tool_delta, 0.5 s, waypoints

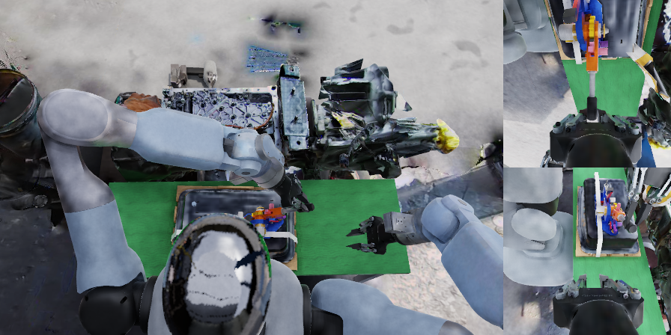R 273 1016 212, -45 89 4, 3 -4 100, 26. L 163 1002 301, 56 81 -18, 12 14 98, 20. Camera 1726, 1 92 38, 100 -1 0

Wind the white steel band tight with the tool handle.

R500500500500500500501 L499501505500500500480
